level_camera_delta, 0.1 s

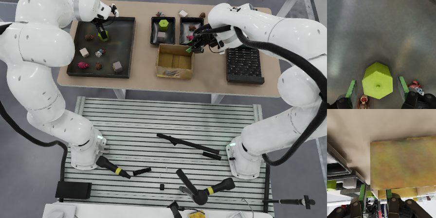R 137 894 666, -63 77 8, -13 0 -99, 32. L -339 953 791, -1 100 0, 46 0 -89, 72. Camera 988, 0 94 34, 100 0 0

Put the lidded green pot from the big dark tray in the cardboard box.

R501502501501501501468 L501502501500499499466
